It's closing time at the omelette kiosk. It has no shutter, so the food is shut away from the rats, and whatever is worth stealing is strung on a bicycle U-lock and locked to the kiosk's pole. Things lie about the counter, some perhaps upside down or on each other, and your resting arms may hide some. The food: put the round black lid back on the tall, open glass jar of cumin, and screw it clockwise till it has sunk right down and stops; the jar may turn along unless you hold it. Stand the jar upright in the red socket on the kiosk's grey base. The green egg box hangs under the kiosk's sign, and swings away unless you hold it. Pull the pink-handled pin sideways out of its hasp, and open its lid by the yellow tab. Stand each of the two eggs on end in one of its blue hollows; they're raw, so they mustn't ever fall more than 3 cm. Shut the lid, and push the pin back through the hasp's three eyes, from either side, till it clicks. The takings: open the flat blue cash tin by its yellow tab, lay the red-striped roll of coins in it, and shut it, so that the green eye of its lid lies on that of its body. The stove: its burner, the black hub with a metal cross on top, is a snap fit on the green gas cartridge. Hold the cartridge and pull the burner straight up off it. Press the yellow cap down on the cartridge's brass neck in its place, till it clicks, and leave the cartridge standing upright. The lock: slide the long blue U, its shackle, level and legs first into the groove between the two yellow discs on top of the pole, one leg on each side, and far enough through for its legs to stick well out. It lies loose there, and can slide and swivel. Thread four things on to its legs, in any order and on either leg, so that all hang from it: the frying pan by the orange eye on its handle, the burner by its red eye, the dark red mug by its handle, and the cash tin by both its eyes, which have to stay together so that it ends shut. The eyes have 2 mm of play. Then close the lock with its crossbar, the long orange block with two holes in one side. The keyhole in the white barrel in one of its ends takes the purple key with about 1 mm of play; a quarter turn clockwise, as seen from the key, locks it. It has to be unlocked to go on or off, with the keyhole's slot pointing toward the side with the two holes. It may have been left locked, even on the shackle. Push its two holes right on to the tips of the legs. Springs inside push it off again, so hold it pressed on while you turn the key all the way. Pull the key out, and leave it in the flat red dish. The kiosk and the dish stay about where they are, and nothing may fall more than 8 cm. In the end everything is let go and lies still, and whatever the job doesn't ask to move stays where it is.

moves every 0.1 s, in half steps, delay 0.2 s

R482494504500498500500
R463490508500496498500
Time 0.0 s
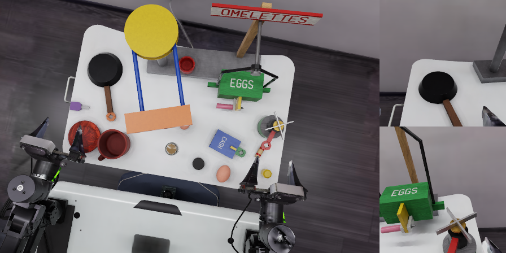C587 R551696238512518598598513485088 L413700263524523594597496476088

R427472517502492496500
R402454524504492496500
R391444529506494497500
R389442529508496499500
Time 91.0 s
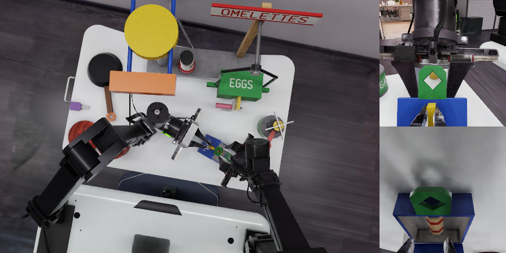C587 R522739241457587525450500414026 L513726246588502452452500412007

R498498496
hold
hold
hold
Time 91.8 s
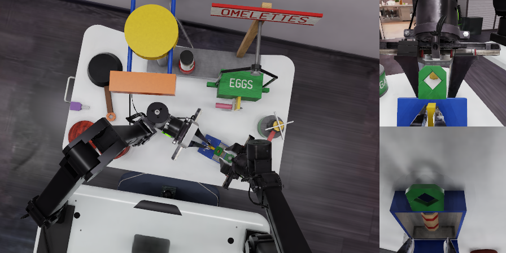C587 R522738240456587524451499413026 L513726246588502452452500412007

R504490500
R509480495
R511460475502494500536
R511448454502488500536
R500442430506478499522
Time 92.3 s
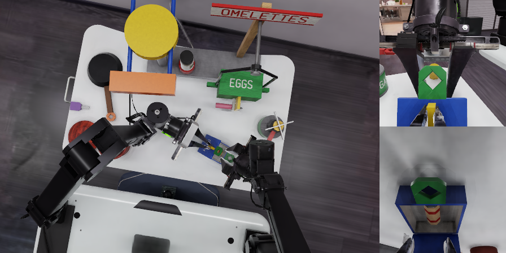C587 R523734239456586525451500413040 L513726246588502452452500412007

R489442411510470497505
R478438432519450494500
R469436463529436491500
R461426509543420489500
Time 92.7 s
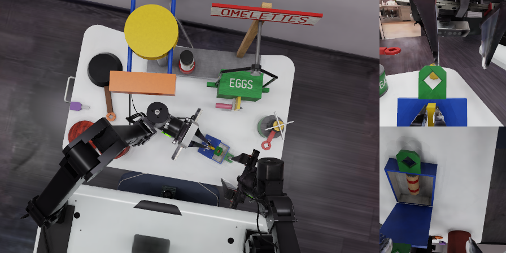C587 R522721226453585524469510405062 L513726246588502452452500412007

R454420536551410490500
R451420548559406489500
R451420548561404489500
R453418548565404488500
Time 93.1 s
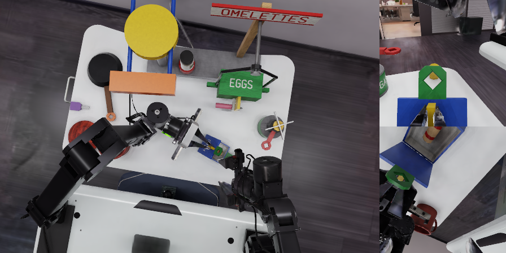C587 R514705232445581523522540411062 L513726246588502452452500412007

R453418548567406490500
R453420546568408492500 L506502497505498507494
R451418546570410492500 L511504495508498515494
R451418546574410493500 L521508487518500532494
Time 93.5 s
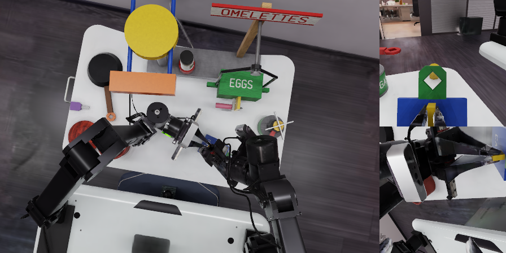C587 R506689243437575520565565461062 L513727246588504453453499412007

R451418546574412495500 L526516483525500543494
R451418546576414495500 L526526481528500553494
R451418546578414497500 L522536479531500559494
R451418544578416499500 L516538480531502561494
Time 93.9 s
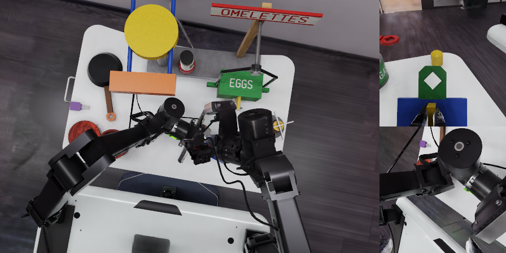C587 R497673253430569517570564532062 L519728244584531456454500411007

R453420544580418499500 L514536480529502559494
R462446553575426501500 L510536483529502559494
R471472560567434502500 L506544485529500559494
R485516574553446502500 L496550486527500561494
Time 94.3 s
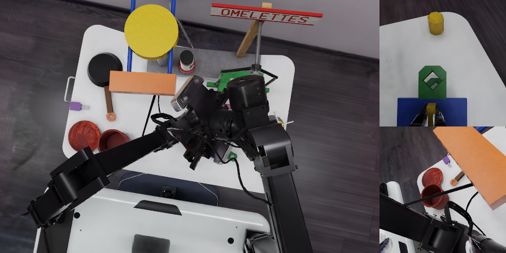C587 R487658266422562511535527590062 L525734241563571469453502412007

R496540585545456503500 L494548487527500559494
R492546569533470504500 L489536489520500546494
R484540548525478503500 L487526489512500533494
R475516523517488504500 L487514493504500520516
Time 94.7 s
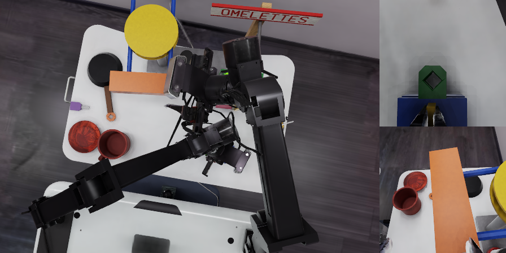C587 R487665280420560507513506599062 L526741240539590482452503412007

R475508509509494505500 L485510496501500512516
R482500502502498504500 L483502496499500508512
R492492499 L488490497
R496490498 L484476500
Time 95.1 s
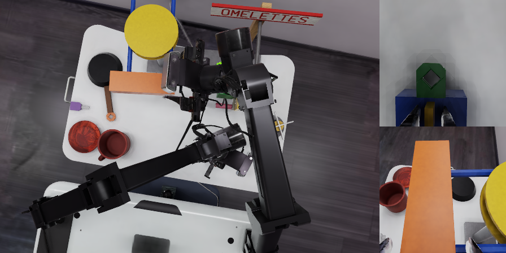C587 R484669283419559506508500600062 L525743240533593484452502412022

R496492498 L482462502
R496492498 L484460502
R496492498 L486472500
R496492498 L487488495
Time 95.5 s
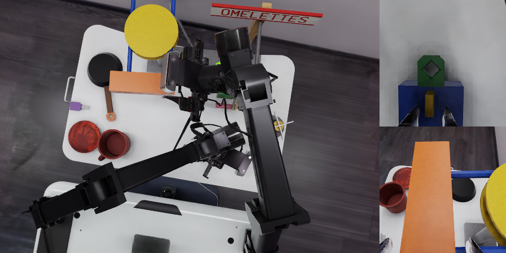C587 R484669284419559507508500600062 L524738241533593485453502412022

R498494498 L489494495
L491494495
L493494495
L496494496
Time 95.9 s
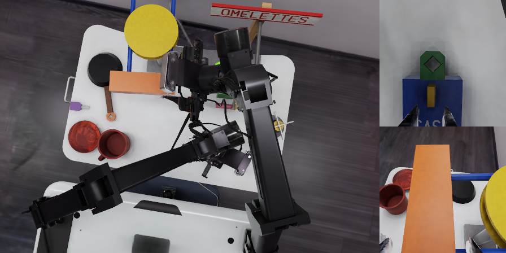C587 R483668283419558507508500600062 L522737241532594484453501412022

L498496496
hold
hold
hold
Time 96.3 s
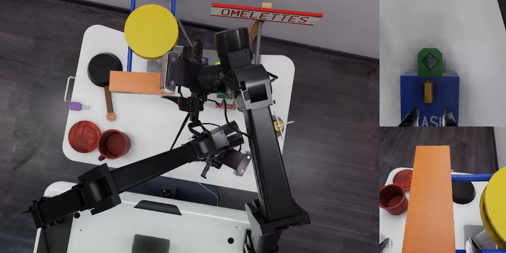C587 R483668283419558507508500600062 L522736241531594484453501412022

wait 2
L485496492498498500520
L468492484496496498520
L440480471492492497511
L419472461489490495500
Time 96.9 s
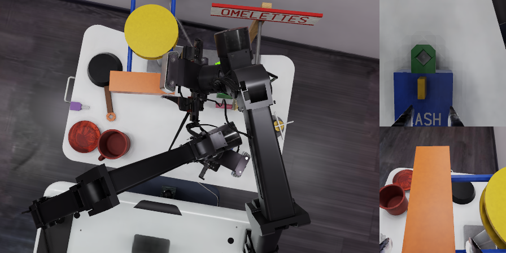C587 R483668283419558507508499600062 L518736239530594482452499412040

L406468457489488495500
L404468457489486495500
L400472473490488497500
L396476492492490497500
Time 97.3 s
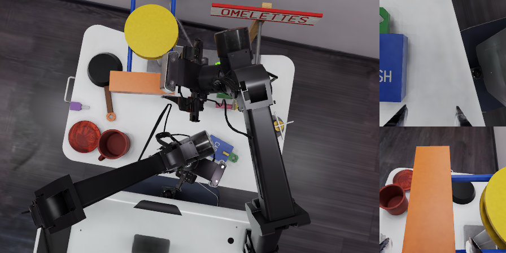C587 R483668283419558507508500600062 L498729230533592478458493409042

L391482517494490497500
L387486533496492496500
L384488538495494495500
L381488536495496495500
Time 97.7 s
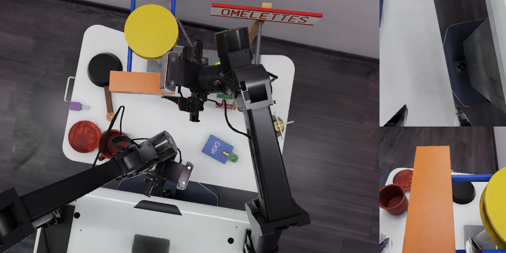C587 R483668283419558507508500600062 L477724231536590476465489407042

L383488534495496491500
L383488532497494488500
L383488530498494486500
L383486532500494484500
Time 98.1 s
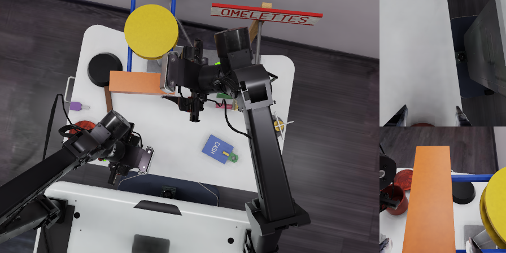C587 R483668283419558507508500600062 L453721240543587477472489405042

L383486530502492482500
L383486530504492479500
L391494533506492479500
L398502540506494481500
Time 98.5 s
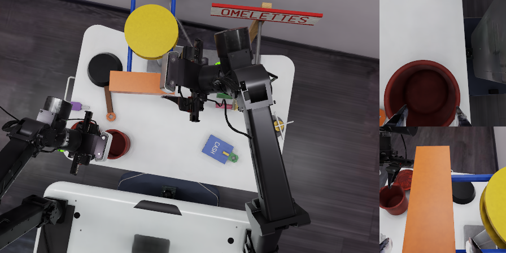C587 R483668283419558507508500600062 L429718248555582484480494402042

L416528556507498487500
L430548569503502492500
L435562578
L437568582
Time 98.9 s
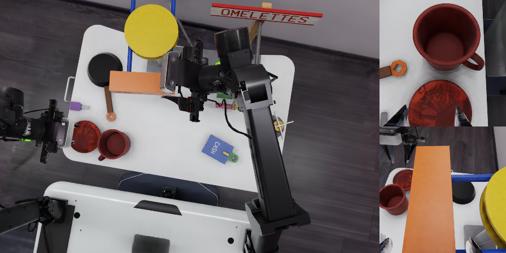C587 R483668283419558507508500600062 L410724261562577490485499401042

L437570578
L438570574500502500500
L454554552
L470538532
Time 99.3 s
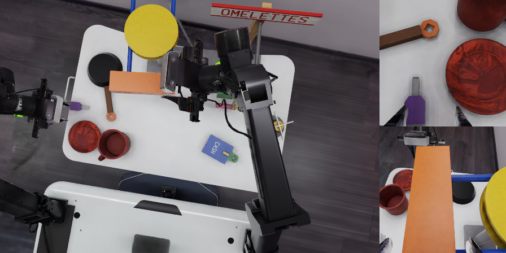C587 R483668283419558507508500600062 L399735277563577491485501401042

L485520510
L496510496494500499500
L499506490494500499500
L501506490494500499500
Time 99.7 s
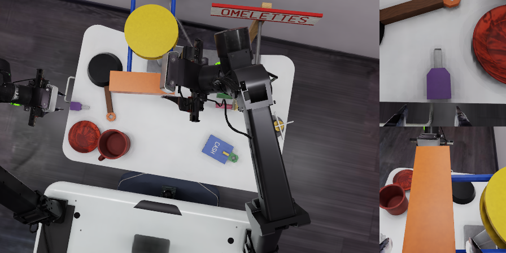C587 R483668283419558507508500600062 L395739282563577492484503401042

L501506490494500499500
L501506492494500499500
L501506494
L500502496
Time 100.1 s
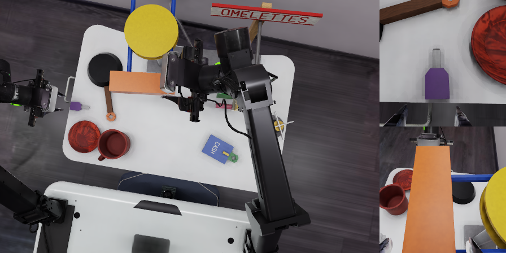C587 R483668283419558507508500600062 L395739281564577491484501401042

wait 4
R492506501 L504506500
R484512500 L508510499
R468522502500498502500 L516522498500496500500
R458528505 L522530499500494500500
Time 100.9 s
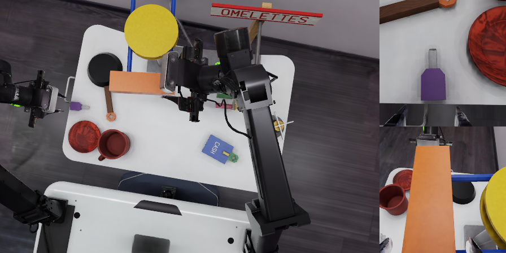C587 R482669283418558506508500600062 L395740280564576490484500401042

R464524506 L529532503502494500500
R475518507 L529530505502492500500
R489512507 L523522507502492498500
R497508506 L517514508502494498500
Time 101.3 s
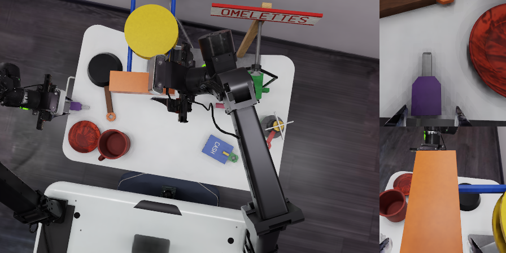C587 R476673283417556505506501600062 L399747279563577491486499401042

R498506504 L511506507
R500506504 L507500505
R500506504502502496460 L505498505502498498460
R500504504502502496460 L505498505502498498460
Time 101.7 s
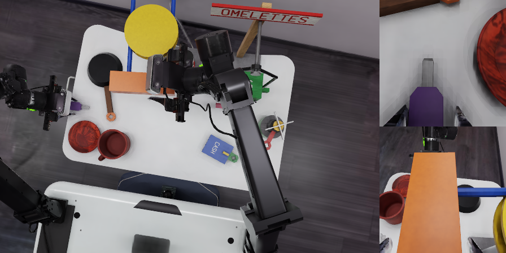C587 R475673283417556505506501600062 L401749279563578492488499401042

R500502504502500498460 L504498504502498498472
R500502502502500498460 L504498504502498496472
R500502502500500500460 L504498504502500498472
R500504502500500500460 L502498504
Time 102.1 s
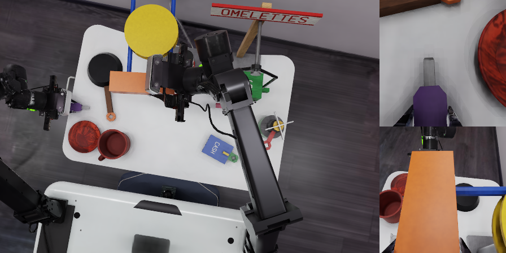C587 R475673284418557506507500600046 L401749279563577492489499401029

R500502496 L502488502
R499502492 L500478502
R497504478 L508448497510500503490
R498504466 L513424494521500506490
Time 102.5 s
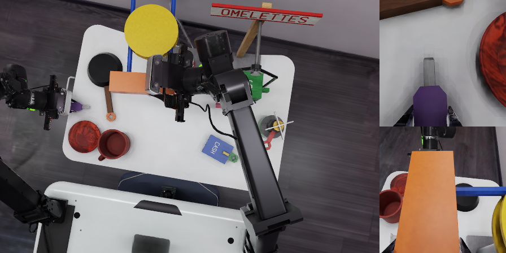C587 R475673284418557507507498600046 L402746279563577493489501401029

R496504452494500499490 L527408493542502511490
R496504446492500499490 L539404489556502514490
R495502444490500499490 L543398491568502512490
R495502444490500501490 L544396495574500511490
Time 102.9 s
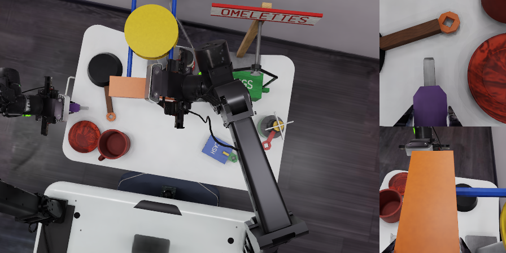C587 R475674279418557509508495600046 L407731276559580510487522403029

R496502446490500501490 L544394495575500505490
R496502446490498501490 L544392495575500501490
R496502448490498501490 L544392495574502495490
R496502448492498501490 L544388495575502491490
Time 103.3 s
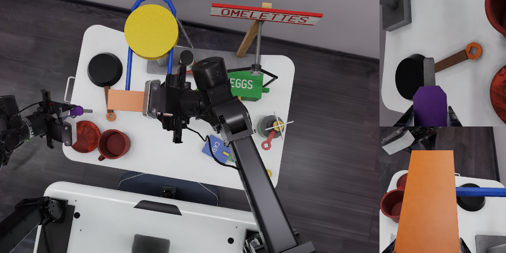C587 R474674271419557509508495600046 L416711272556569546483564425029

R497502456490500501490 L543384493577504485490
R496502462488498501490 L545380491576504481490
R497502474490498501490 L543382491574506479490
R498502480490498501490 L539382493572506475490
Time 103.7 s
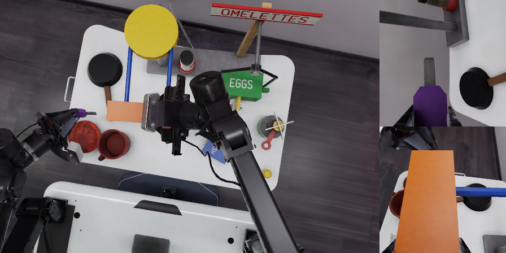C587 R474674266419557510509495600046 L427689268565531570489594469029

R500502480490498501490 L526406497556502479490
R500502480490498501490 L514424498541500485490
R500502480490498501490 L502454504523496491490
R498502480490498501490 L497474506511494495490
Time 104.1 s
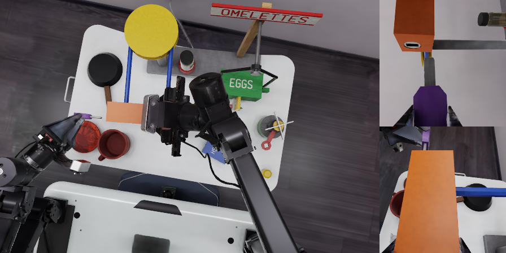C587 R474674266419557510509495599046 L433676266571504571498600497028

R498502482490498501490 L493484509506494497490
R498502484492498501490 L493486509506494497490
R498502486492498501490 L493486507506494497490
R498502486492498501490 L493484507506494497490
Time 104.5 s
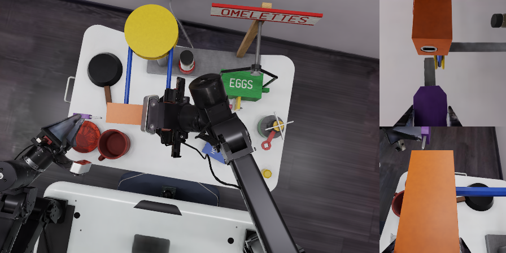C587 R473674265419557510509496600046 L433675266571501571499600499028

R498502486492498501490 L495490505
R499500488494498501490 L496494502
R499500488494498501490 L498494502
R499500488494498501490 L498496502
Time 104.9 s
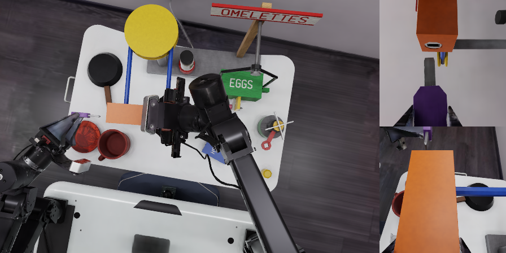C587 R473674265419557510509496600046 L433673266569499572500600501028

R499500488494498501490
R499500488494498501490
R499500490 L502498502502502502490
R499500492
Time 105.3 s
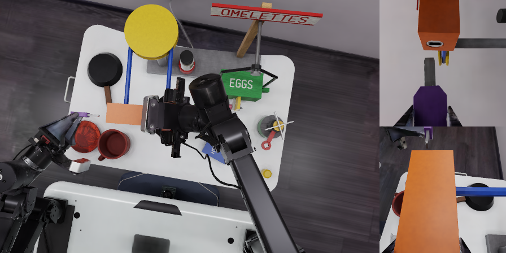C587 R473674265419557509509496600046 L433673267569499572501600502028

R500500496498498500490 L505500505505502505490
R498500502502500502490 L505502511505500509490
R499500506 L507502511505500507490
R499500508 L507502509505500505490
